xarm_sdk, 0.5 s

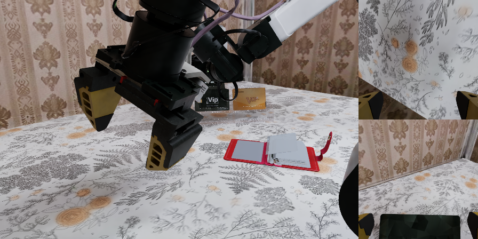R 499 -48 121, 79 -59 -15, -59 -81 5, 92. L 256 367 110, 39 11 -91, -88 -24 -40, 75. Camera -8 536 228, 69 -65 -30, -69 -73 0
right.set_servo_cartesian([498.8, -48.0, 121.3, 161.2, -80.8, -17.6])
right.set_gripper_position(833)
left.set_servo_cartesian([255.5, 366.5, 110.0, -156.2, 0.3, -74.6])
left.set_gripper_position(679)

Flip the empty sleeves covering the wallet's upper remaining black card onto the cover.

right.set_servo_cartesian([500.0, -47.8, 126.6, 169.0, -81.4, -25.9])
right.set_gripper_position(823)
left.set_servo_cartesian([255.5, 366.5, 110.0, -156.2, 0.4, -74.4])
left.set_gripper_position(689)
